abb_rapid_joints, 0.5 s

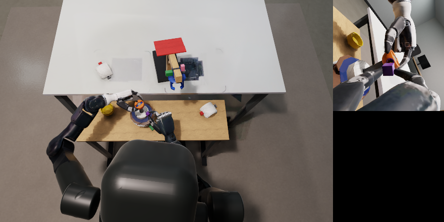R joints -7 2 34 7 -60 -6 -37, 388 57 104, 59 79 -15, 47 -18 87, 16, tips -1 93 167, 6 134 172, -6 102 117, -26 105 118, -44 107 116. L joints -37 41 -31 3 -11 12 -37, 435 108 102, -28 -81 -52, 94 -33 0, 46, tips -6 74 182, -5 141 187, 9 98 122, 27 101 123, 45 104 119. Camera 12 -37 1085, 37 1 -93, 4 -100 0
T_ROB_R: MoveAbsJ [-7.0,1.8,33.7,6.7,-60.0,-5.9,-36.8], vmax, fine, tool0;
T_ROB_R: g_MoveTo 15.8;
T_ROB_R: Set_thumb [-1.2,93.0,167.1];
T_ROB_R: Set_index [5.9,134.1,171.8];
T_ROB_R: Set_middle [-6.4,102.4,117.5];
T_ROB_R: Set_ring [-26.0,104.9,117.8];
T_ROB_R: Set_little [-44.1,107.3,116.1];
T_ROB_L: MoveAbsJ [-37.0,41.1,-31.2,3.4,-10.9,11.5,-37.4], vmax, fine, tool0;
T_ROB_L: g_MoveTo 46.3;
T_ROB_L: Set_thumb [-6.3,74.1,181.5];
T_ROB_L: Set_index [-4.8,140.6,187.1];
T_ROB_L: Set_middle [9.4,98.2,121.7];
T_ROB_L: Set_ring [26.6,101.1,123.5];
T_ROB_L: Set_little [44.6,104.2,119.4];

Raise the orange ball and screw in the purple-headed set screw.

T_ROB_R: MoveAbsJ [-12.5,-4.0,38.6,8.4,-72.6,-2.7,-41.5], vmax, fine, tool0;
T_ROB_R: g_MoveTo 0.0;
T_ROB_R: Set_thumb [-1.2,92.9,167.2];
T_ROB_R: Set_ring [-26.0,104.9,117.6];
T_ROB_R: Set_little [-44.1,107.3,116.0];
T_ROB_L: g_MoveTo 30.2;
T_ROB_L: Set_thumb [-6.3,73.8,181.6];
T_ROB_L: Set_index [-4.8,140.1,187.1];
